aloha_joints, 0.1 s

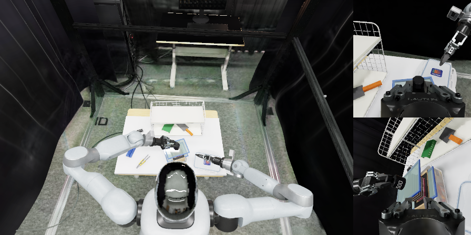R joints -10 12 -60 105 117 -14 -26, 413 -143 156, 42 83 -38, 19 -48 -85, 25. L joints -27 -38 83 -98 -67 0 28, 474 -1 193, 15 -85 -50, -98 -18 0, 24. Camera -140 5 1406, 57 0 -82, 1 -100 1
[-0.466, -0.657, 1.443, -1.705, -1.174, -0.002, 0.487, 0.24, -0.178, 0.206, -1.040, 1.839, 2.046, -0.236, -0.459, 0.24]

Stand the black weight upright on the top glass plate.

[-0.461, -0.672, 1.448, -1.686, -1.170, -0.002, 0.499, 0.09, -0.178, 0.206, -1.040, 1.839, 2.046, -0.236, -0.459, 0.25]
